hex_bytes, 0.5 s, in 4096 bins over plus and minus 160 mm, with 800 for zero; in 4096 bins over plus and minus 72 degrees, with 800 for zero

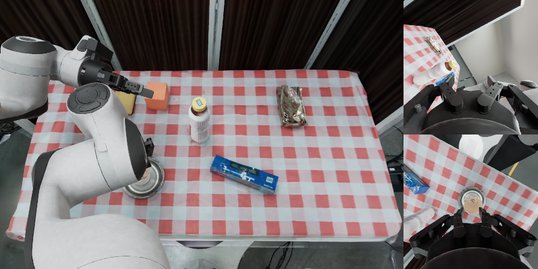R -182 699 236, 0 100 0, -91 0 -42, 41. L -140 569 379, 95 5 -31, -8 -91 -41, 85. Camera 858, 0 91 42, 100 0 0

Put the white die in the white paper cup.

7F580A80C7FC7FD801000800800800800800800000
